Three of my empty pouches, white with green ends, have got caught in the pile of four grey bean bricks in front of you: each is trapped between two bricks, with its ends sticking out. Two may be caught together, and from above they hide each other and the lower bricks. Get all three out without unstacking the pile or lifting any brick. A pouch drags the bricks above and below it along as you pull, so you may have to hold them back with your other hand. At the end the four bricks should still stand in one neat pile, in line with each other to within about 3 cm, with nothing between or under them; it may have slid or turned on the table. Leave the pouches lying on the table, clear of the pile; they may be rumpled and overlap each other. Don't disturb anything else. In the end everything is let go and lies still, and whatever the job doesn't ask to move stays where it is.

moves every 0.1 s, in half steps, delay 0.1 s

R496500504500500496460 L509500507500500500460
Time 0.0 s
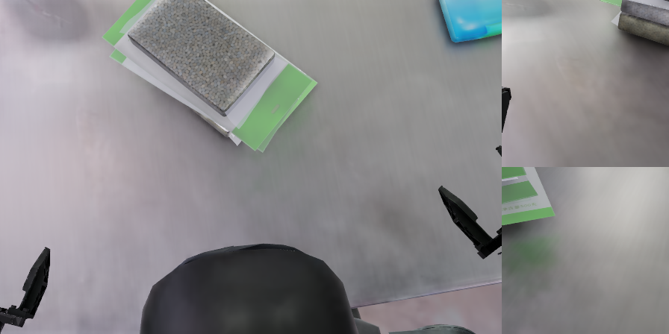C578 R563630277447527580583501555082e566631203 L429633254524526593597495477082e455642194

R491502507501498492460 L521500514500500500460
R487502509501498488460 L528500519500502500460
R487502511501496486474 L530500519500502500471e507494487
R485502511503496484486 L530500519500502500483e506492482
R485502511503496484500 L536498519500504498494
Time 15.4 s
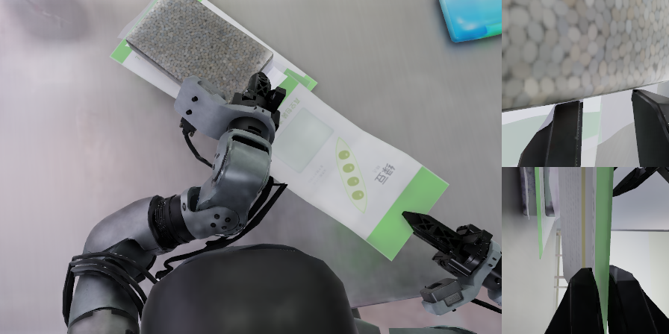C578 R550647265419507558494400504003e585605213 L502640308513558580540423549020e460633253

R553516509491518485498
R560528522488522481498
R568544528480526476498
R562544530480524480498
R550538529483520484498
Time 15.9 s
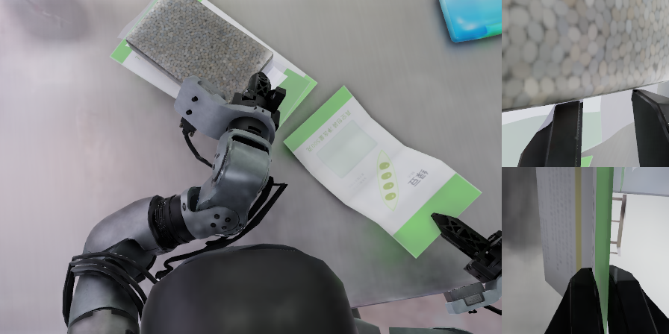C578 R562654267430526567480403516003e585602213 L502640308513558580540423549020e460633253

R542532522485518489498
R534526519489514491498
R529522517491512491498
R525518512493510493498
R521514510492508495498
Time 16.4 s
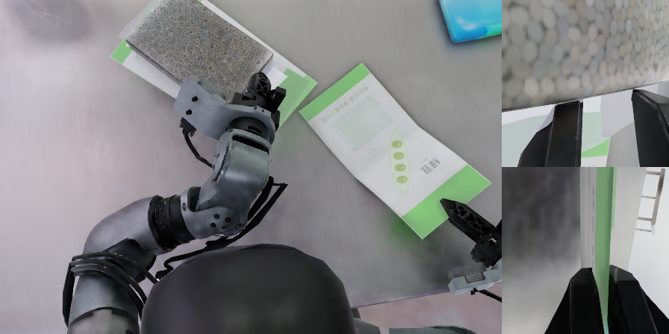C578 R568660272439537570475407527003e585605216 L502640308513558580540423549020e460633253

R519510510494508495498
R519510508494508495498
R519508510496508496498
R519508512498506496498
R515506507498506498498
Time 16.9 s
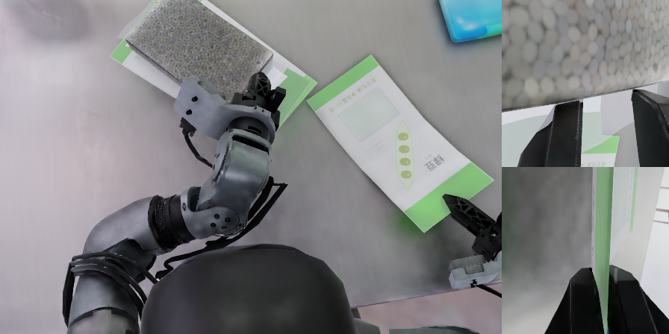C578 R570663274443542571473409532003e585606217 L502640308513558580540423549020e460633253

R514504503
R510500501
R510498501
R508498501
R508498501
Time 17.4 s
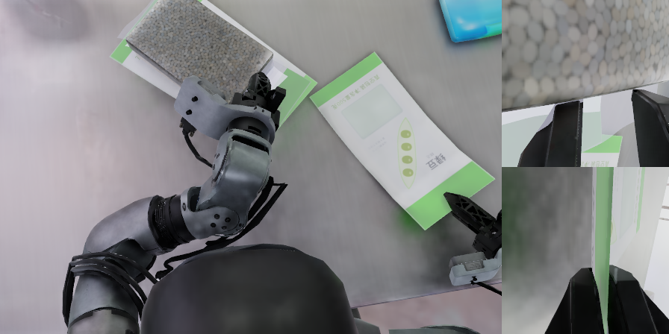C578 R571664274444543571472410533003e585606218 L502640308513558580540423549020e460633253

R508498501
R504498500
hold
hold
hold
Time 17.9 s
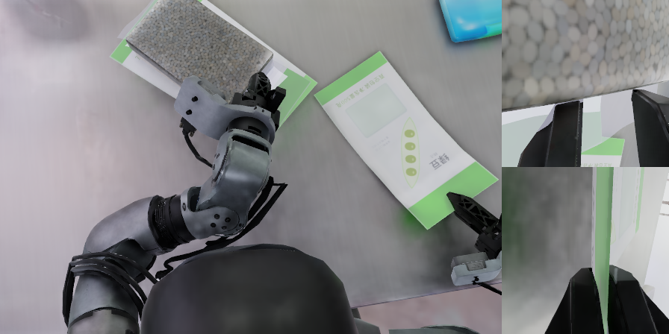C578 R572664274445543572473410533003e585606217 L502640308513558580540423549020e461633253

hold
R507494491500500500524 L502502498
R512492481500500500524 L504506496
R516488475500498500517 L505508494
R516486477 L507510495
R516488473 L507510495
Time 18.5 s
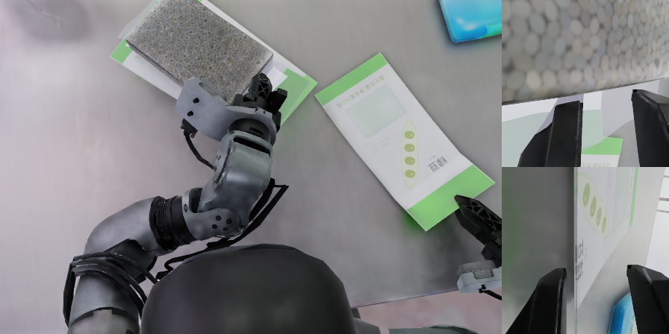C578 R574662271445542572474409533025e585604216 L502641307513557581540422549020e461633253

R514492477 L507510495
R504486482504496500500 L502512496
R493480485506492503500 L500514496
R485474485506490503500 L500516496498500502500
R481472486508488505500 L500516498
